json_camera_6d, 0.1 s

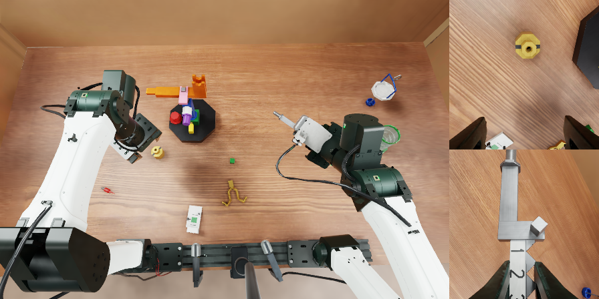R 229 -43 648, -18 -43 88, 52 -80 -29, 18. L -210 -9 661, 5 27 96, 66 -73 17, 57. Camera 785, -1 -32 -95
{"right": {"position": [0.229, -0.043, 0.648], "rotation": [-0.834, -0.411, -0.368, 0.523, -0.802, -0.290], "gripper": 0.018}, "left": {"position": [-0.210, -0.009, 0.661], "rotation": [-0.751, -0.624, 0.216, 0.658, -0.734, 0.167], "gripper": 0.057}}

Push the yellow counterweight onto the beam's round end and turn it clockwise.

{"right": {"position": [0.229, -0.043, 0.648], "rotation": [-0.834, -0.411, -0.369, 0.524, -0.801, -0.291], "gripper": 0.006}, "left": {"position": [-0.218, -0.010, 0.698], "rotation": [-0.751, -0.622, 0.221, 0.660, -0.713, 0.235], "gripper": 0.058}}
